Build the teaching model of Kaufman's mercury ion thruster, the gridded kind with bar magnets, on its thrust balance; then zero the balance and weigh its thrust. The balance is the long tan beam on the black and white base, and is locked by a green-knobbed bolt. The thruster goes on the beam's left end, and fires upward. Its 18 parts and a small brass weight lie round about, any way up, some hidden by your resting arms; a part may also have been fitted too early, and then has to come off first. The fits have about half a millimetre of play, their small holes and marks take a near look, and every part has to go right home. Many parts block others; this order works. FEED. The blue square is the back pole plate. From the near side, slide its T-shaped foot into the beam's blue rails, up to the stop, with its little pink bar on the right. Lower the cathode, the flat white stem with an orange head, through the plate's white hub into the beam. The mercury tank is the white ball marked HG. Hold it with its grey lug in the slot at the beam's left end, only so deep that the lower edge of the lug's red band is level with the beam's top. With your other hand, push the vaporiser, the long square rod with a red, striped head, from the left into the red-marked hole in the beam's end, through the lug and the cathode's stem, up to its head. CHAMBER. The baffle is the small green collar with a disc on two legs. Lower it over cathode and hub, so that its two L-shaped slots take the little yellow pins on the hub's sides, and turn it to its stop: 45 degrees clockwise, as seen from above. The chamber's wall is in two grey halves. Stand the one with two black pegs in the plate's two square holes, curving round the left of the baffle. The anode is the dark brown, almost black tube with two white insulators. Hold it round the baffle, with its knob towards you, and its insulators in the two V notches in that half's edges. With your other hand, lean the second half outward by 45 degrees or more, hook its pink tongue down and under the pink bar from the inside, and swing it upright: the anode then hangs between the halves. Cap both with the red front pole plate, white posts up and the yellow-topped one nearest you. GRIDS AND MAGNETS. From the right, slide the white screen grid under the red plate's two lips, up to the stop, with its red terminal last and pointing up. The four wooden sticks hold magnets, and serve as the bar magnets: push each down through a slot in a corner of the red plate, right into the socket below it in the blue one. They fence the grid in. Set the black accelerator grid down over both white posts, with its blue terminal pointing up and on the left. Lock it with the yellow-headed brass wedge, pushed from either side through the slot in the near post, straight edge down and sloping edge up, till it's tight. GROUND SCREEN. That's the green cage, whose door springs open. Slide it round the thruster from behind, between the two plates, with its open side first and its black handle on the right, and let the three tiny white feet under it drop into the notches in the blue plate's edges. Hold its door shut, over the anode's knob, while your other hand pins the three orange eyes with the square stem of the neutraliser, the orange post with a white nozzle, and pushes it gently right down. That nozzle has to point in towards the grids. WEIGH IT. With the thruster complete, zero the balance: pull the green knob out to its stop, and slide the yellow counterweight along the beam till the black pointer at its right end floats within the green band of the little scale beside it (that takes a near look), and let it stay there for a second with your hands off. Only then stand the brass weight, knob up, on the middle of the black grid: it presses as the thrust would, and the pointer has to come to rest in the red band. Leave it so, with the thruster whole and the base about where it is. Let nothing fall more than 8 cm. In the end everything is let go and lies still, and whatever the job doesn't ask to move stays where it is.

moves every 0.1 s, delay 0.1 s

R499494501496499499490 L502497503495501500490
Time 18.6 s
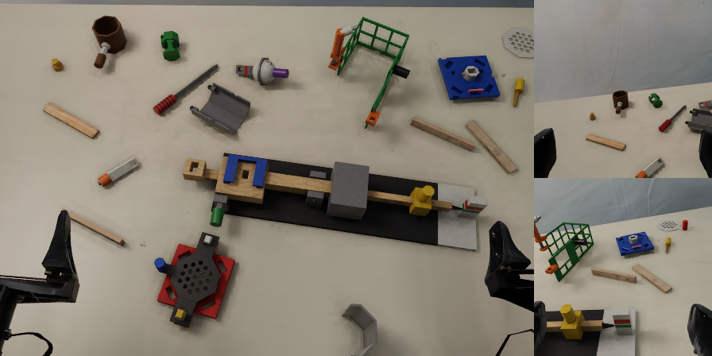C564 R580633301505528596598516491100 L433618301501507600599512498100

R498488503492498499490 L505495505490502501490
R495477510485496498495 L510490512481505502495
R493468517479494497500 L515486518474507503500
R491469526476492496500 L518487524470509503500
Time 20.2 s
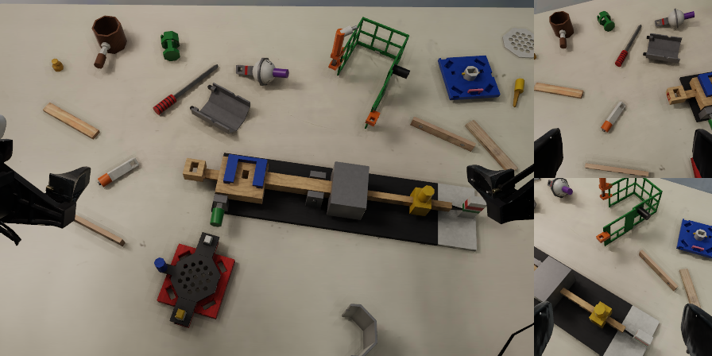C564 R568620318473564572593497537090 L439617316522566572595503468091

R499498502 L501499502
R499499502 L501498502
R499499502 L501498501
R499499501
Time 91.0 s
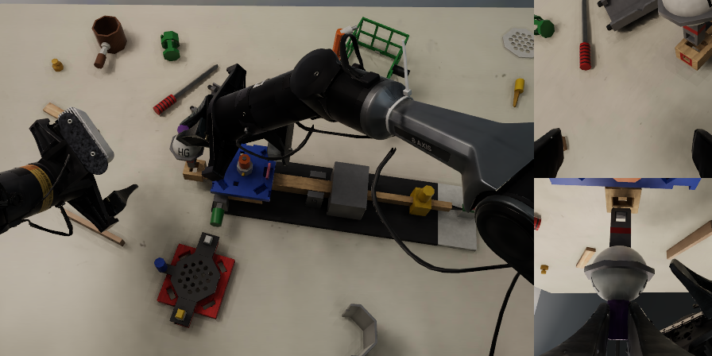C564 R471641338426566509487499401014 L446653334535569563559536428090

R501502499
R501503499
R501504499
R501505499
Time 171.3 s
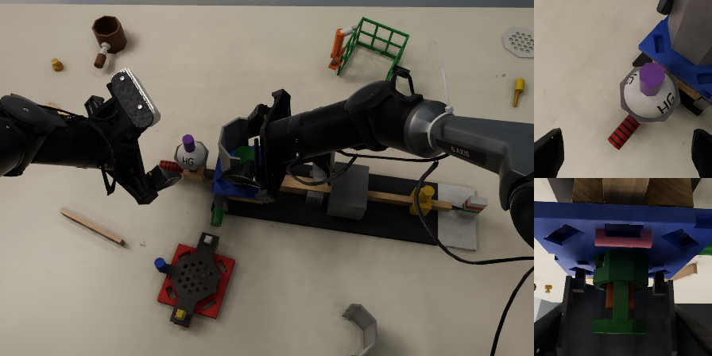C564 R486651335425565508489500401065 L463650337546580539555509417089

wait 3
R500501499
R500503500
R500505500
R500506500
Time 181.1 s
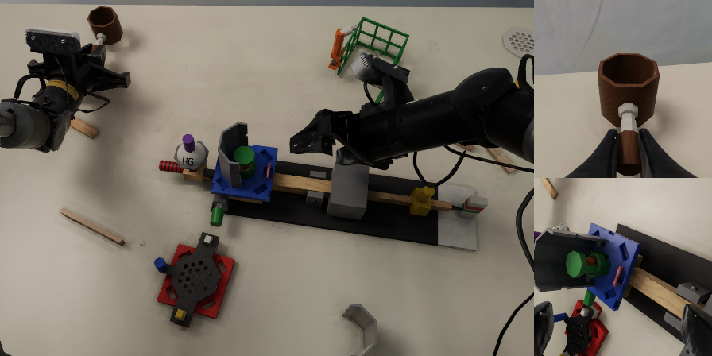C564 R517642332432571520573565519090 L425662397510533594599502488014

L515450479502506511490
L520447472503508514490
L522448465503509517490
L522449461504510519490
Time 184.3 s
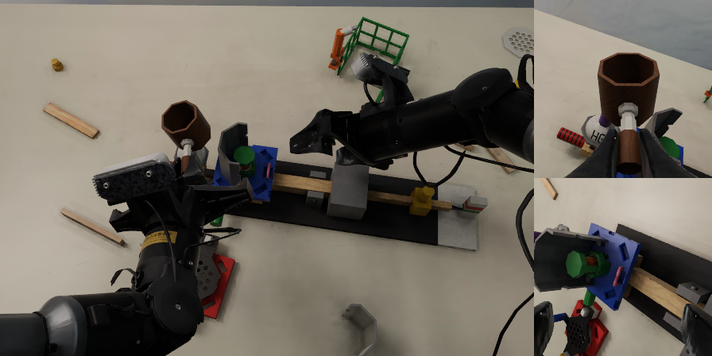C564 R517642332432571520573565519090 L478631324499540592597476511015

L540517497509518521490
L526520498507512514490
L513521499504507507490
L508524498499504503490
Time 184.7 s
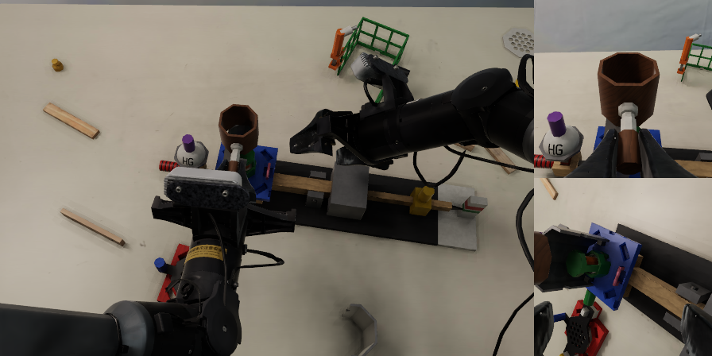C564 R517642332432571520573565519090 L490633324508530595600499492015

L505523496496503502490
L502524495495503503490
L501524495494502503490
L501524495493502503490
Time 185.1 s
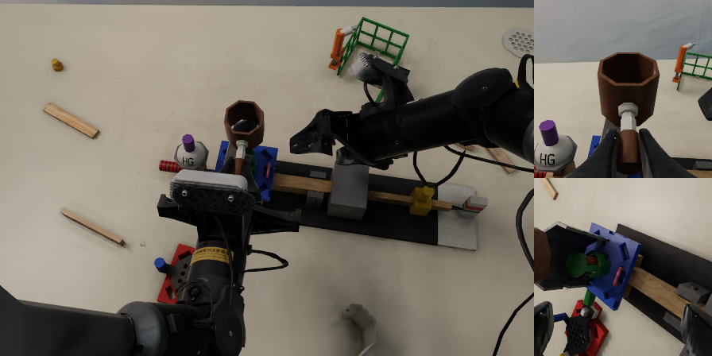C564 R517642332432571520573565519090 L491633325509526596600499491015

L501524495493502504490
L501524495493502504490
L500523495493502503490
L500523495493502503490
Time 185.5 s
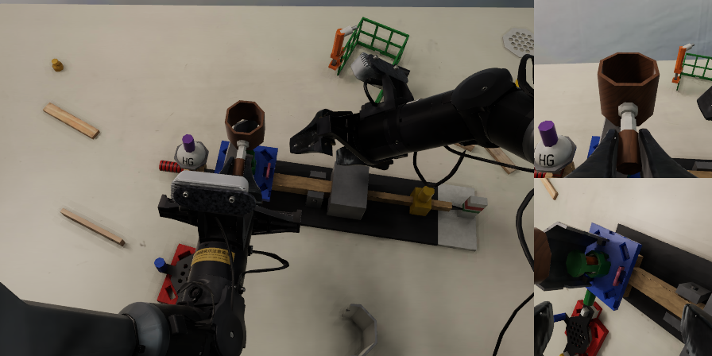C564 R517642332432571520573565519090 L492633325509525596600499491015

L500523495493502503490
L500523495493502503490
L500523495493502503490
L500523495493502503490
L500523495493502503490
L500523495493502503490
L500523495493502503490
L500523495493502503490
L500500500500500500490
hold
L500503500
L500504499
L500503499
L500501500500500500490
L500500500
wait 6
L499501499
L498501498
L496502498
L495503498
L493503498
L493503497
L493504497
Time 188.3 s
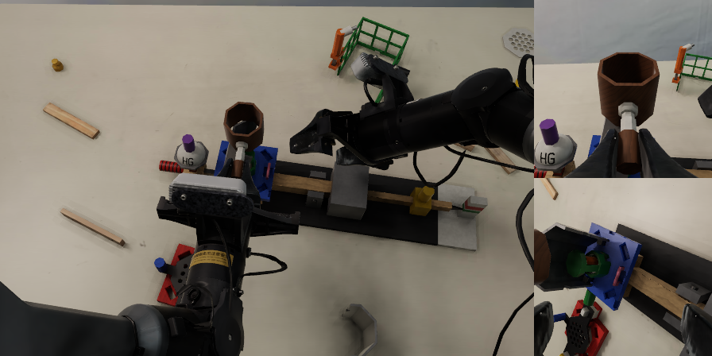C564 R517642332432571520573565519090 L491633324510525596600499491015

L493504498
L493504498
L493504498
L493499499
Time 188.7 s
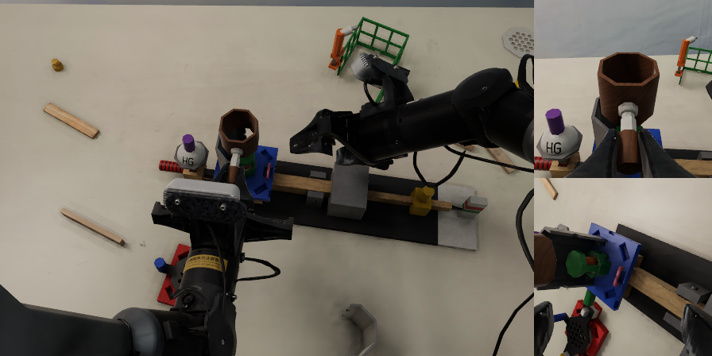C564 R517642332432571520573565519090 L489636323510527596600499490015

L494493501503499500490
L495490501504499500490
L497486501504500499490
L497484501504499499490
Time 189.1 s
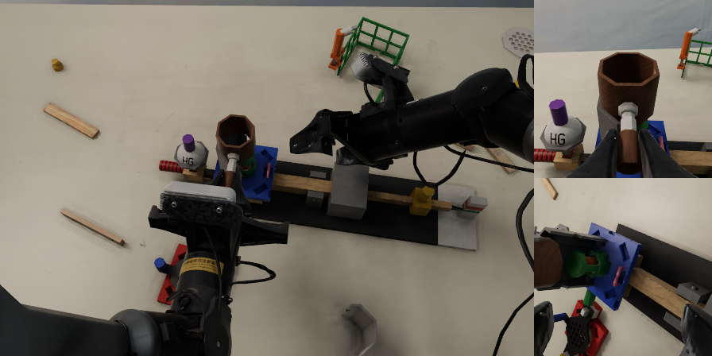C564 R517642332432571520573565519090 L488638322510529595599499490015

L499482501504499499490
L500482501504499500490
L501482502504499499490
L502482502504499499490
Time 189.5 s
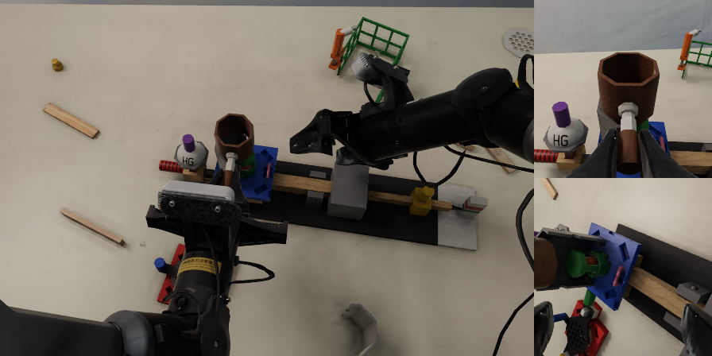C564 R517642332432571520573565519090 L488636322510529595600500490015

L501483502504500498490
L501485502504500498490
L500486502504499498490
L500486503504499498490
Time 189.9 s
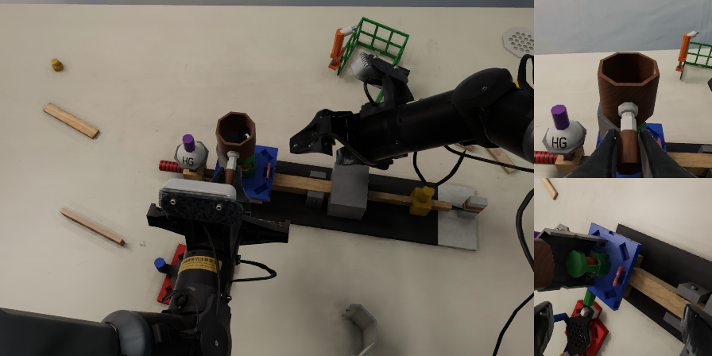C564 R517642332432571520573565519090 L489635322510529595599499490015

L500486503504499498490
L499488502504499499490
L499491502504499499490
L499494501
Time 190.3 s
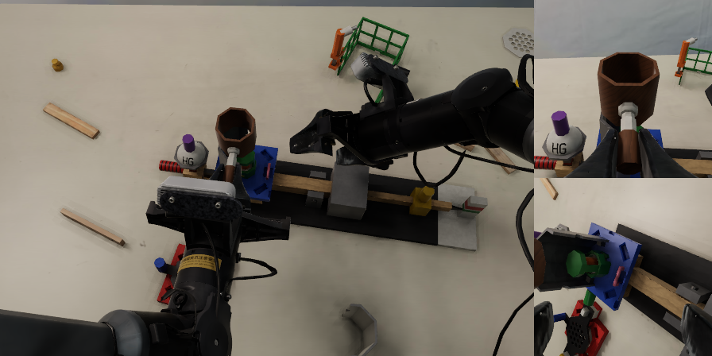C564 R517642332432571520573565519090 L489633322510527596600499490015

L500497501
hold
hold
hold
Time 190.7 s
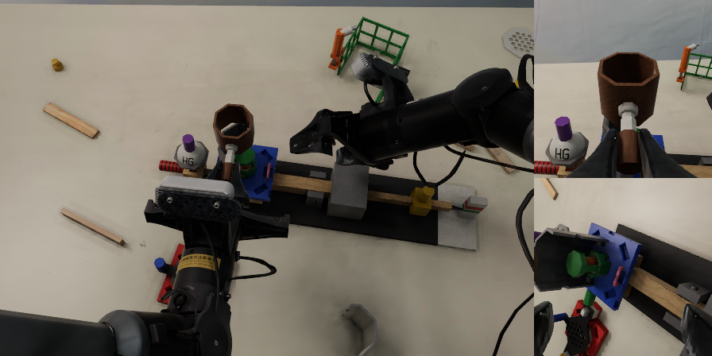C564 R517642332432571520573565519090 L488632322509525596600499491015

hold
hold
hold
L502500500498500501490
L504500501497500501490
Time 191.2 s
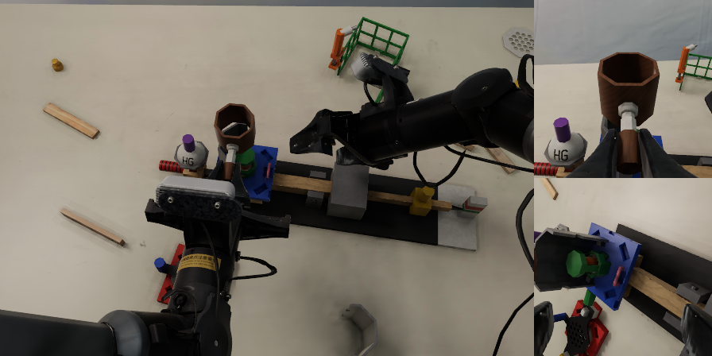C564 R517642332432571520573565519090 L489632323510525596600499490015

L508500501494501502490
L509502500492502503490
L508507500492501503490
L506511499493501503490
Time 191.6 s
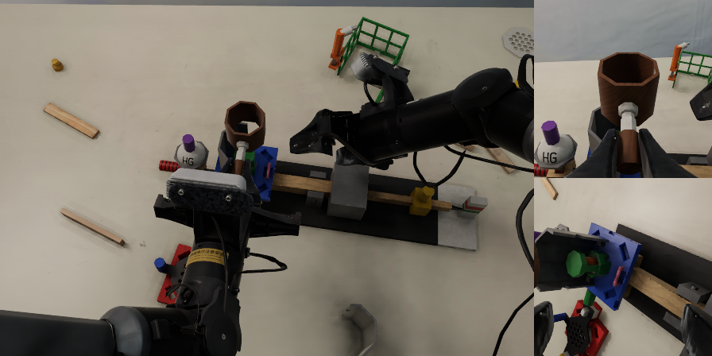C564 R517642332432571520573565519090 L492631323511529595599499489015

L502516500495500502490
L500520500497500502490
L499524500497500502490
L499524500
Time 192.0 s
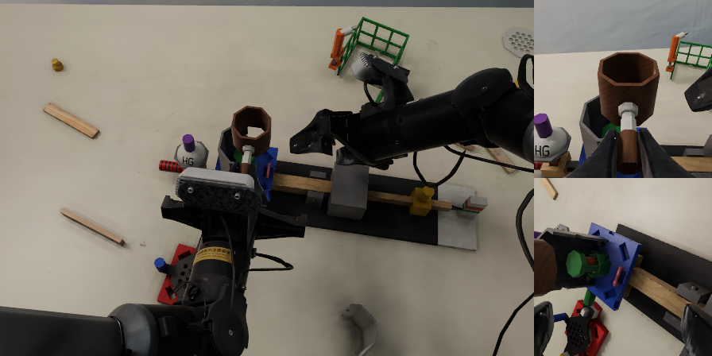C564 R517642332432571520573565519090 L494633323511532594599499488015

L497521500
L496519500
L495514500
L495510500
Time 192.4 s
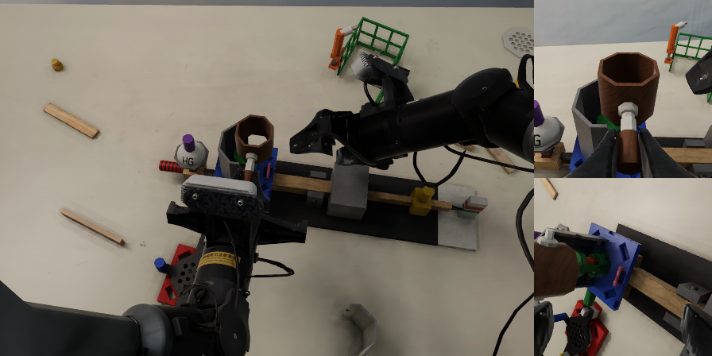C564 R517642332432571520573565519090 L494638322512533594599499487015

L495508500
L495508501
L495508501
L495507500
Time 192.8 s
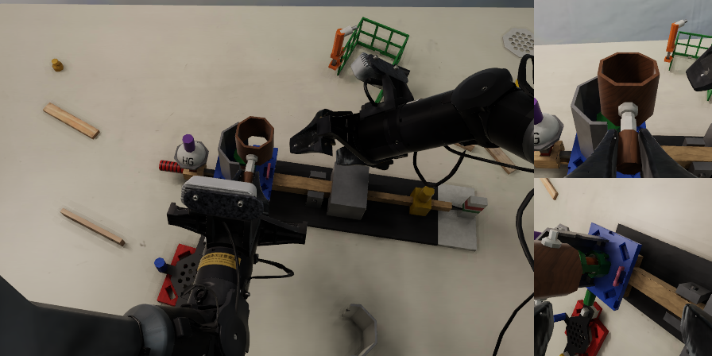C564 R517642332432571520573565519090 L494639323512533594599499487015

L496506500
L497504500
L498502500
hold
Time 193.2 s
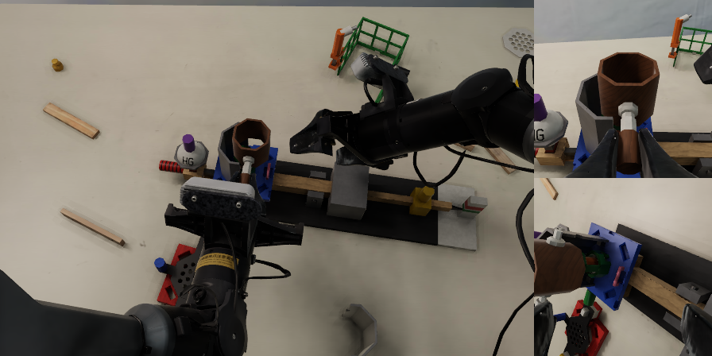C564 R517642332432571520573565519090 L493640323511534593599500488015

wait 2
L499502500
L499504500
L498506500
L497508500
L498508501
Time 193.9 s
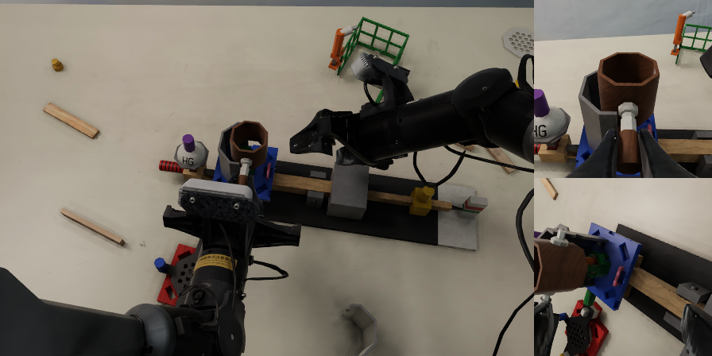C564 R517642332432571520573565519090 L492641323511535593599501488015

L498509501
L499506501
L500504501
hold
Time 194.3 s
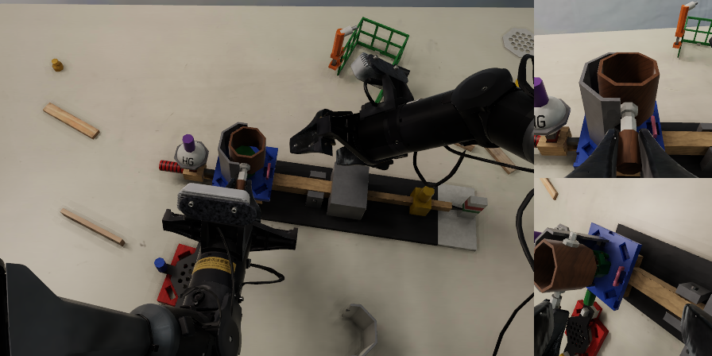C564 R517642332432571520573565519090 L492645323511535593599501488015

hold
hold
hold
hold
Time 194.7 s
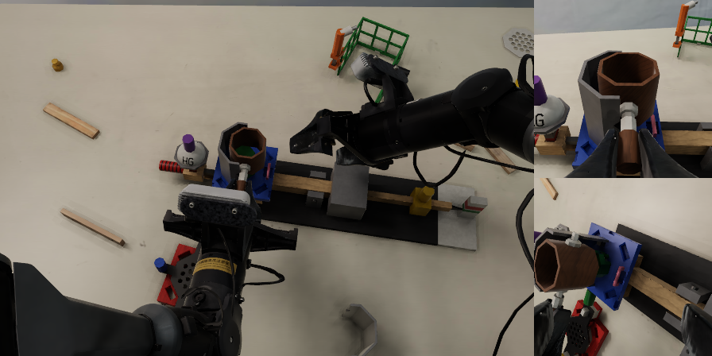C564 R517642332432571520573565519090 L492645323511535593599500488015

hold
hold
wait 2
L500503500
L499506500501500500490
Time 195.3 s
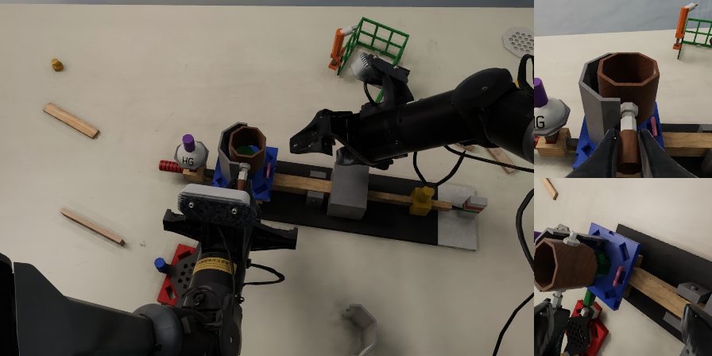C564 R517642332432571520573565519090 L492645323511534593599501488015

L499509500
L500509500
L499507500
L499505500
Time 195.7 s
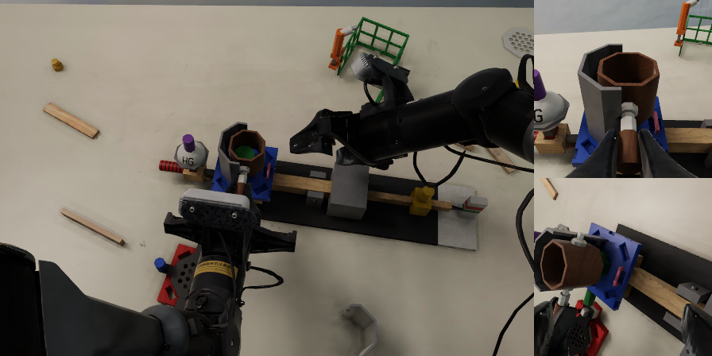C564 R517642332432571520573565519090 L492648323511534594599501488015

L497502500
L495501500
L496500500
L498500500
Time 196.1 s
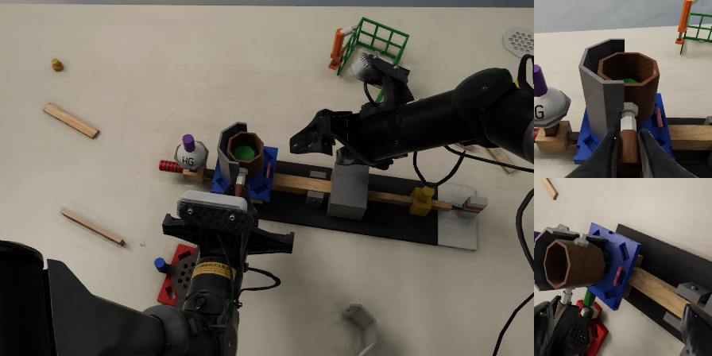C564 R517642332432571520573565519090 L491648323511533594599501488015

hold
hold
L498500500
L498500500
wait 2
L499499500500501500490
L500499499
L500498500
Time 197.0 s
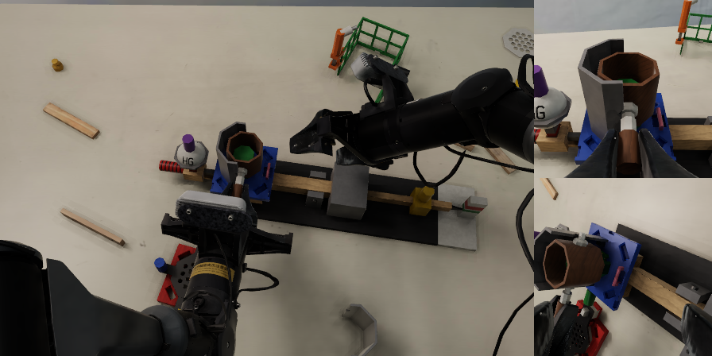C564 R517642332432571520573565519090 L491648323512533594599501487015

L500498500
hold
hold
hold
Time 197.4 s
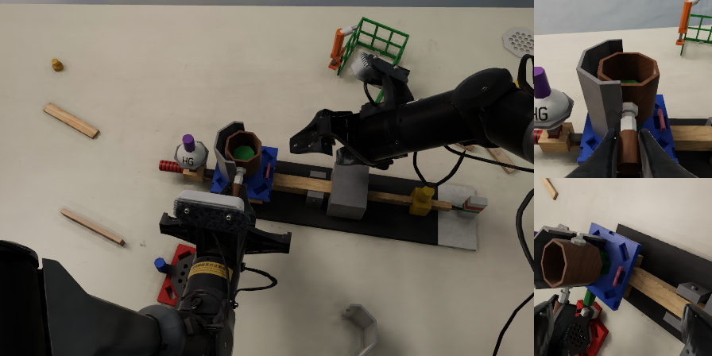C564 R517642332432571520573565519090 L490648323512533594599501487015

hold
L502500499
L504501499
L505500499
L506500499
L505500499
L505500499
L505500499
L505500499
L505500499
L505500499
L504500499
L502501499
hold
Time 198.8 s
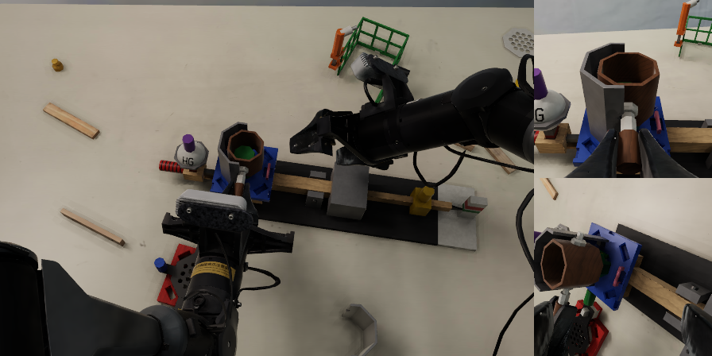C564 R517642332432571520573565519090 L491648323512533594599500487015

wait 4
L499500501
L497500502
L497500502
L496500502
L496500501
L497500501
L497500501
L497500501
L497500501
L497500500
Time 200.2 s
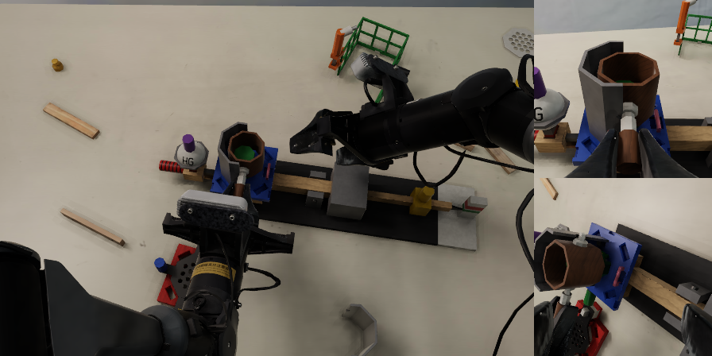C564 R517642332432571520573565519090 L491648323512533594599501487015

hold
hold
hold
hold
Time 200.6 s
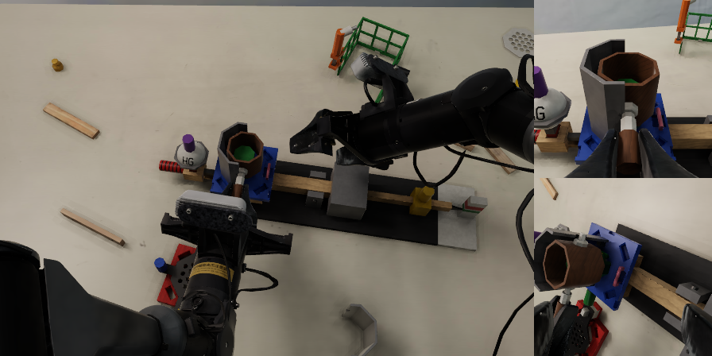C564 R517642332432571520573565519090 L491648323512533593599501487015

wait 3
R502490498503499498460
R504479495507498496460
R510459490514497492460
R516445487520496489474
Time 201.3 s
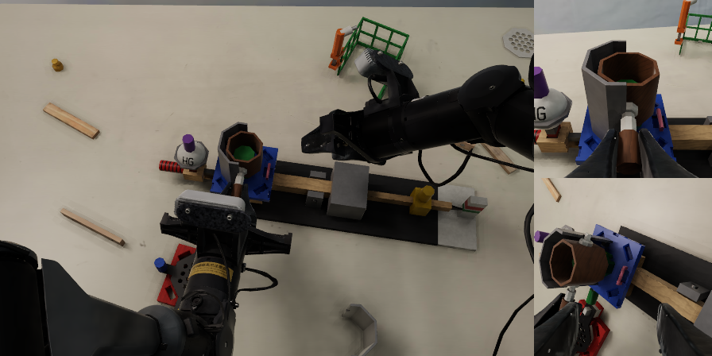C564 R518638331433571522574563522049 L490648323512533594599501487015

R523435485525497487487
R527431484527499487500
R531431482528502487500
R534432480528505488500
